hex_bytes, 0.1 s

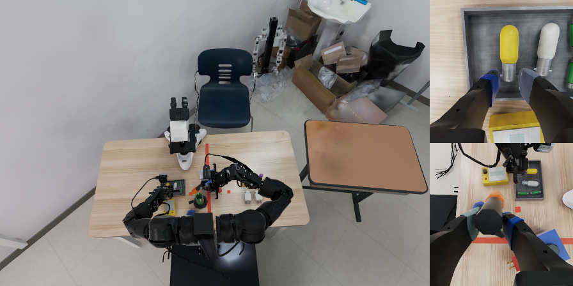R -79 1102 414, -75 67 -5, -5 1 100, 21. L -294 1350 481, -2 91 42, 100 -1 7, 19. Camera 1380, -2 86 50, 100 2 0

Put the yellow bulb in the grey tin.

800800800800800800FFF7F8804822800800800FFF
